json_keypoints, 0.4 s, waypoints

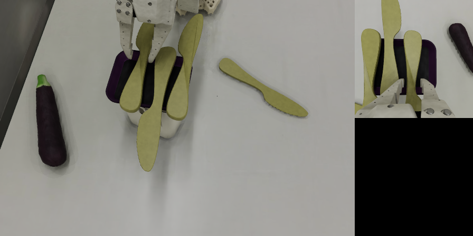R 220 -89 152, 35 -13 -93, -19 -98 7, 21. Camera 479 -40 495, -43 0 -90, 2 100 -1
{"arm": {"points": [177.9, -72.8, 263.6, 223.7, -68.5, 150.9, 215.8, -108.9, 153.7]}}

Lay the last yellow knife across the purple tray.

{"arm": {"points": [148.9, -18.9, 293.0, 213.3, -7.1, 190.2, 215.1, -48.9, 195.2]}}
